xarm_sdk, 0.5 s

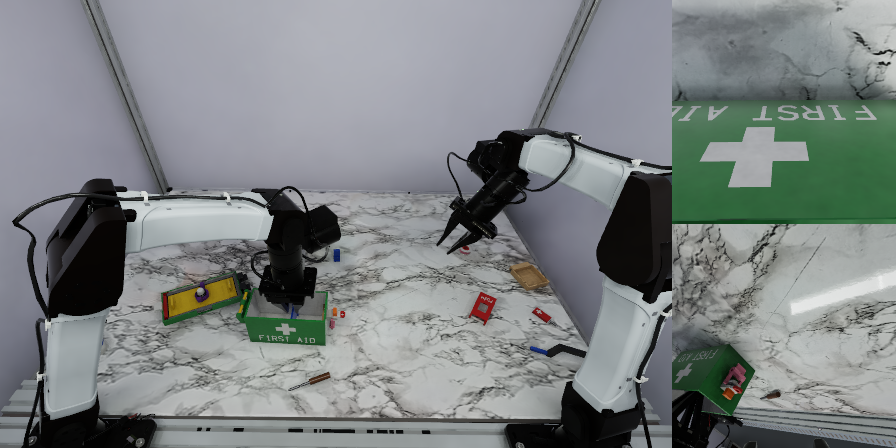R 323 -235 168, -13 52 -84, -56 -74 -37, 23. L 226 84 79, 1 0 -100, -5 -100 0, 17. Camera -175 -1 643, 76 0 -65, 1 -100 1
right.set_servo_cartesian([322.6, -234.7, 167.8, -156.0, 23.0, -27.3])
right.set_gripper_position(206)
left.set_servo_cartesian([226.1, 83.7, 78.9, 179.9, -0.3, -2.8])
left.set_gripper_position(152)

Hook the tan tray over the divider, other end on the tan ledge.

right.set_servo_cartesian([333.5, -291.8, 146.4, -157.5, 6.0, -16.1])
right.set_gripper_position(201)
left.set_servo_cartesian([225.1, 85.3, 81.7, 179.9, -0.4, -2.8])
